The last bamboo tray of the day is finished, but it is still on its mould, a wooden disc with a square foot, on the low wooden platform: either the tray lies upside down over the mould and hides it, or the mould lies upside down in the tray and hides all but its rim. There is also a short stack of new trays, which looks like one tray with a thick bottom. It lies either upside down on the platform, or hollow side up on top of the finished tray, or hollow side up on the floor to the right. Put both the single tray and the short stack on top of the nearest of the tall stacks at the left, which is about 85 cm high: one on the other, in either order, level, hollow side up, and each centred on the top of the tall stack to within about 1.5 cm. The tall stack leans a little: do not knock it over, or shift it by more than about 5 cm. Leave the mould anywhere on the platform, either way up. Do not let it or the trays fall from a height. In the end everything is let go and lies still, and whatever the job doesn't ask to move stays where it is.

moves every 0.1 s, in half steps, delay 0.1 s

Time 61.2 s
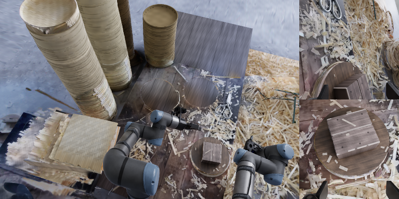C559 R628834355463591520548500588088 L575834397583556498552422466088

L546562352443500493500
L534546386456500495500
L522530425472500497500
L513518456482500497500
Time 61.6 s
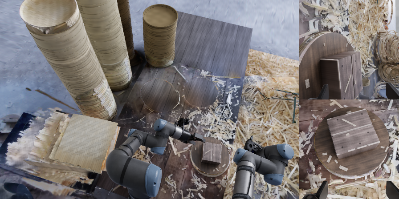C559 R628834355463591520548500588088 L581842379584552485550415485088

L507510477491500499500
L503506489
L503504495
hold
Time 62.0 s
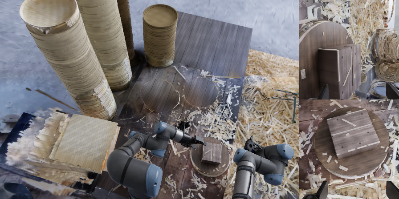C559 R628834355463591520548500588088 L582843375585550483549413489088

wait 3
R497502503499502503500
R491506505492510509500
R480514509485522520500
R468522513475536533500
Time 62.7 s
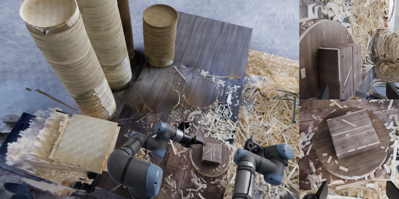C559 R628834355462590520549502587088 L582844375585550482549413490088

R459528518465550547500
R452532522454562557500
R448532528444570567500
R448532534435578572500
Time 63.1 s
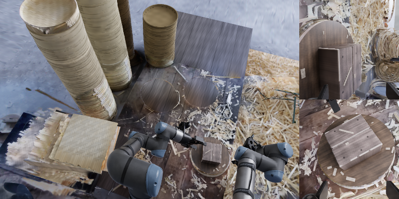C559 R623837357450585517562522575088 L582844375585550482549413490088

R450530540428580574500
R456526544424580576500
R462522546423578572500
R471518545425570567500
